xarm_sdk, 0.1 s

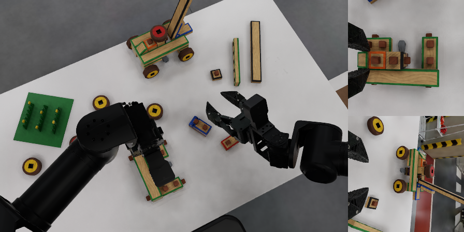R 481 -264 100, 85 15 -50, 18 -98 0, 47. L 440 -30 82, 4 0 -100, 0 100 0, 31. Camera 221 -8 1004, 28 -13 -95, -43 -90 0
right.set_servo_cartesian([481.2, -263.6, 100.2, 179.8, -59.8, 10.4])
right.set_gripper_position(420)
left.set_servo_cartesian([439.5, -30.0, 82.3, -180.0, 2.2, -180.0])
left.set_gripper_position(277)

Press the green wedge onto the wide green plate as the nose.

right.set_servo_cartesian([481.1, -263.5, 100.0, 179.8, -59.7, 10.4])
right.set_gripper_position(425)
left.set_servo_cartesian([437.2, -30.5, 81.3, -180.0, 2.2, -180.1])
left.set_gripper_position(0)
